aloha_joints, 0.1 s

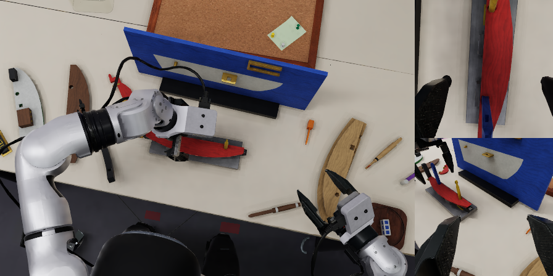R joints 35 -98 5 -8 84 -39 41, 246 -222 150, 68 69 -24, 71 -70 -3, 63. L joints -95 44 -86 7 -55 47 -44, 304 30 86, 1 -36 -93, -100 -9 2, 81. Camera 82 -54 940, 26 5 -96, 20 -98 0
[-1.657, 0.759, -1.500, 0.124, -0.953, 0.827, -0.764, 0.99, 0.614, -1.702, 0.090, -0.135, 1.465, -0.678, 0.711, 0.77]

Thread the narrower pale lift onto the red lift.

[-1.448, 1.120, -1.408, -0.042, -0.988, 0.512, -0.745, 1.00, 0.649, -1.746, 0.118, -0.231, 1.479, -0.594, 0.438, 0.77]
